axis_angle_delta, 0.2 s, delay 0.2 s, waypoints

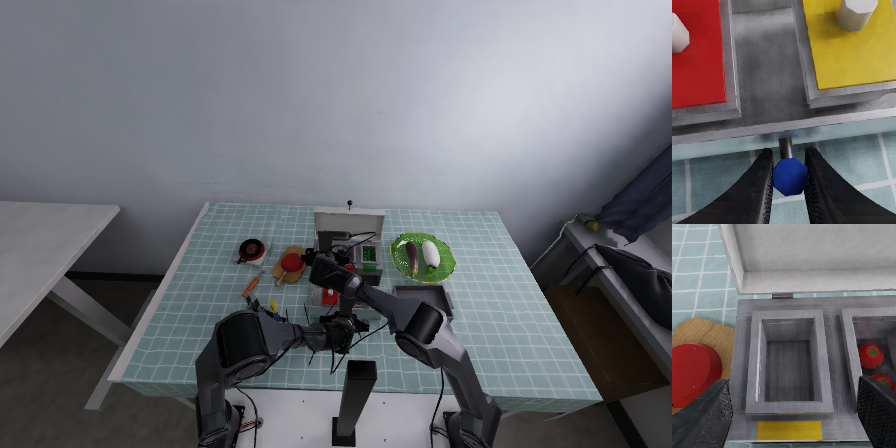R 435 67 165, 75 0 -66, -1 -100 -1, 70. L 273 -3 48, 58 -8 -81, -15 -99 0, 17. Camera -110 38 865, 70 0 -71, 2 -100 2

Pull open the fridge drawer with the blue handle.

right position: 0.8 0.4 -0.9; rotation: -0.81 -0.22 -0.54 1.3; gripper: 7.1
left position: 0.0 0.0 0.0; rotation: 0.07 -0.01 -1.00 0.8; gripper: 0.2
